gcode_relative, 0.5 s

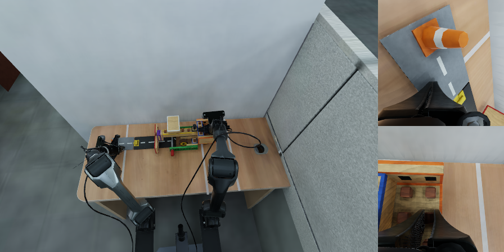R 418 -192 106, 50 1 -87, 5 -100 1, 13. L 374 319 16, 57 -31 -76, 70 -30 65, 0. Camera -173 -37 1026, 56 -3 -83, -4 -100 0

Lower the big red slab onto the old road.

T1 G91 G1 X0.8 Y-28.0 Z0.0 A0.0 B0.0 C0.0 S0.0
